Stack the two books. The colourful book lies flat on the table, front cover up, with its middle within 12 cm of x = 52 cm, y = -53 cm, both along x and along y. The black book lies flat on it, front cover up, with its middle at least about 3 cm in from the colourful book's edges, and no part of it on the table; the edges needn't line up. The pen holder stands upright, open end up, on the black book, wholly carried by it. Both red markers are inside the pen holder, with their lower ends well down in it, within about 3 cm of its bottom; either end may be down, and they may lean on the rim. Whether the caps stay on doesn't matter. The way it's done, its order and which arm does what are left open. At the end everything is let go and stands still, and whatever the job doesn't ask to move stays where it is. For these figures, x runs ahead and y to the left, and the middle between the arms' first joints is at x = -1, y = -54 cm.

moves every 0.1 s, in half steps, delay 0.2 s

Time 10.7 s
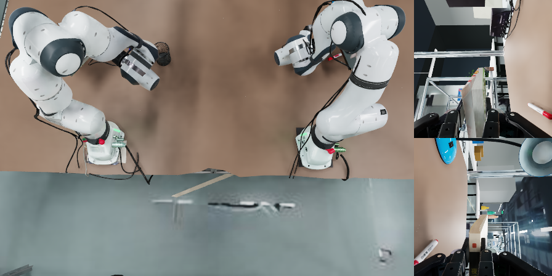C577 R671785448593503536503400501017e625673379 L379763429426500567500600500029e392655355

L630502481499524502490
L629502482499524502490
L629500487500524500490
L634500491500524500490
L632500495500526500490
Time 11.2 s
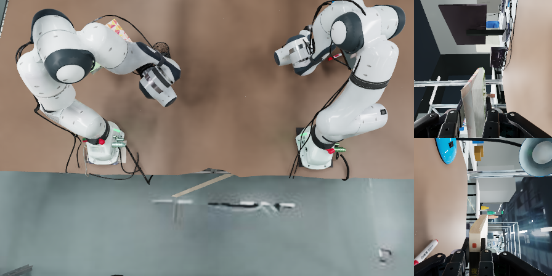C577 R671785448593503536503400501017e625673379 L414763424443500582500600500029e401657353

L631502497500526500490
L632502500500526500490
L634500503502526501490
L634502503502526501490
L632502507500526500490
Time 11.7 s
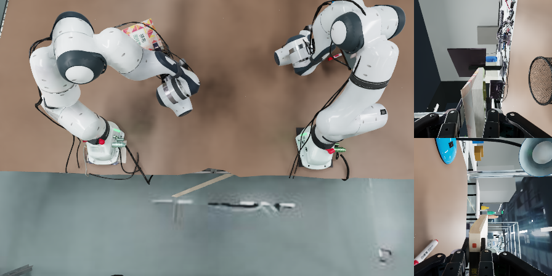C577 R671785448593503536503400501017e625673379 L449763423465500594500600500029e410662356

L635502510500526500490
L637504516500526500490
L634510517500524500490
L631524517496524500490
L630532519493526501490
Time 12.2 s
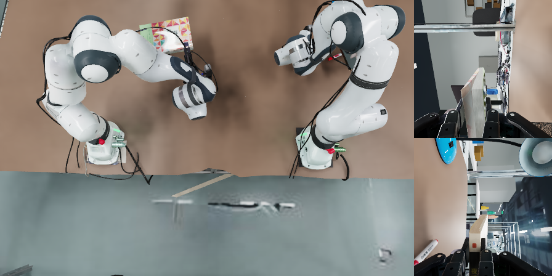C577 R671785448593503536503400501017e625673379 L483764424488500599500600500029e419670359

L625550521489524499490
L619560522488522501490
L606582522486520501490
L592594519484518501490
L558596515481512501490
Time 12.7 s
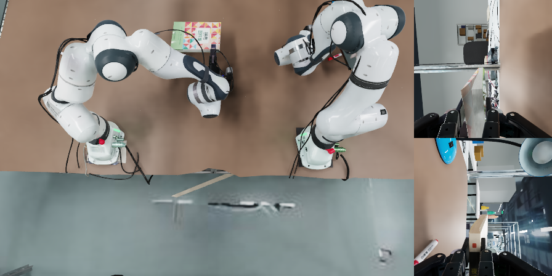C577 R671785448593503536503400501017e625673379 L514778428509510599498599490029e427682365

L537586511483506502490
L520560506487504502490
L516546504491502500490
L509520505
L505506503
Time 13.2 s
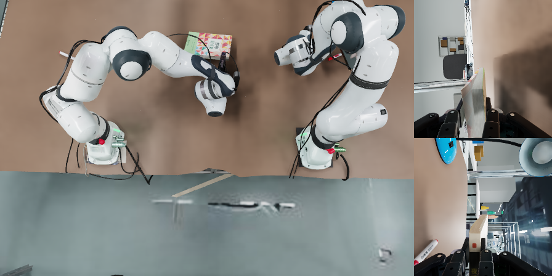C577 R671785448593503536503400501017e625673379 L523799430514524596496597477029e432693370

L504498502
hold
hold
L503504504493502501540
L503508506488502501540
L500514513483500502540
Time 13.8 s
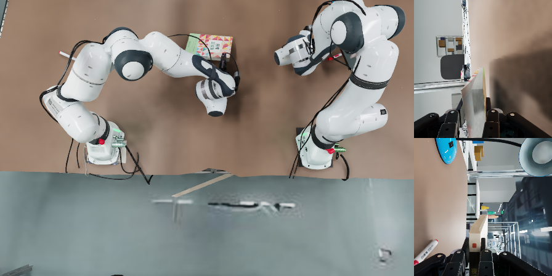C577 R671785448593503536503400501017e625673379 L524800431514526595495596474033e432694372

L498522512478500502540
L499526511476500503540
L499522511478500502534
L501516507484498501525
L501516503488498501517
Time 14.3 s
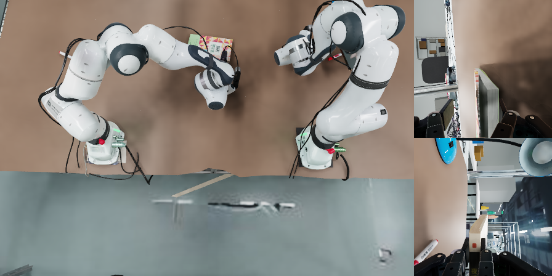C577 R671785448593503536503400501017e625673379 L524803433514541590493591460071e429692375

R480496503500496500490 L499510484493500501508
R458494507501494498490 L498508470
R425492514502488496490 L493502453
R408494515502484496490 L490496447
R390498516501480498490 L486460459494494499500
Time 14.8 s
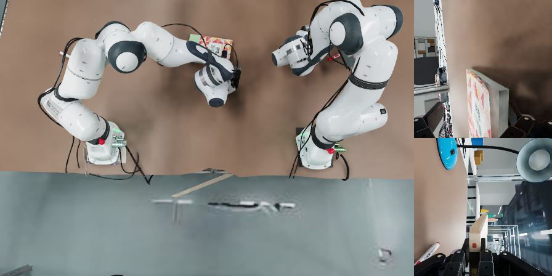C577 R663783450591502540501400501017e621673378 L523805429514545588492589456088e426689375

R379496515501478498490 L479428475487490500500
R372494516501478498490 L454396494472480501500
R373496514501478498490 L427394497461474502500
R374500512500478500490 L399412507454470501500
R372500511500478500490 L389428513451468499500
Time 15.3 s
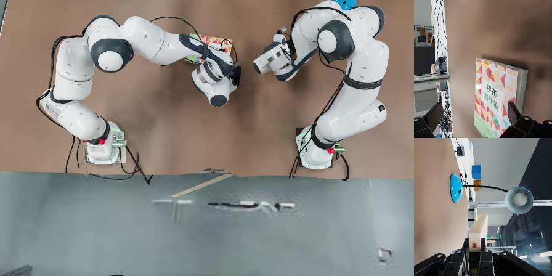C577 R630783454581500558500400500017e611675377 L514784424502558581499581442088e416675369

R372498507500476500490 L378456521449466493500
R373498505501476498490 L381464523449464489500
R374500503501476498490 L378478526450464487500
R372500502500478500490 L379486527451466485500
R369500499500476500490 L378498530454466480500
